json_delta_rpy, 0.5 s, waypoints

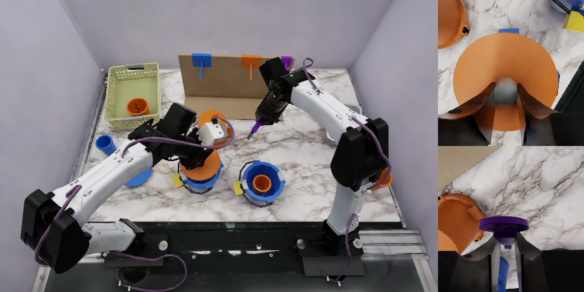R 396 -114 139, 35 5 -93, -54 -81 -24, 18. L 235 97 160, 25 -55 -79, -91 -42 0, 26. Camera -109 44 852, 49 -1 -87, -1 -100 0

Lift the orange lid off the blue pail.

{"right": {"position": {"x": 59.4, "y": -50.7, "z": 20.0}, "rotation": {"roll": -17.8, "pitch": -20.6, "yaw": 13.8}, "grip": 0.00}, "left": {"position": {"x": -0.2, "y": 0.1, "z": -0.1}, "rotation": {"roll": 0.3, "pitch": 0.2, "yaw": 0.2}, "grip": 0.00}}
